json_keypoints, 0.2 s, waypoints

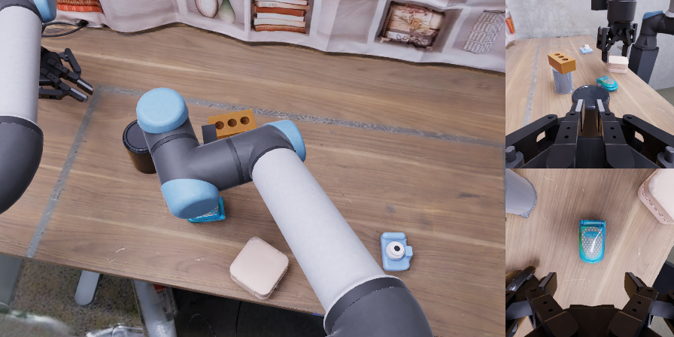R 469 183 140, 0 0 -100, -95 -33 0, 80. L 632 443 188, -26 -90 -35, -96 28 0, 15. Camera 93 -21 1045, 44 8 -90, 17 -99 0
{"right": {"points": [469.0, 184.0, 259.8, 516.2, 199.8, 139.6, 421.6, 167.2, 139.9]}, "left": {"points": [663.0, 551.6, 229.2, 615.0, 448.3, 187.8, 648.4, 438.6, 187.7]}}

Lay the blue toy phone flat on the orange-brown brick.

{"right": {"points": [475.9, 159.1, 212.1, 522.3, 174.2, 91.6, 427.4, 142.9, 92.6]}, "left": {"points": [662.9, 551.6, 229.2, 614.9, 448.2, 187.9, 648.3, 438.6, 187.8]}}
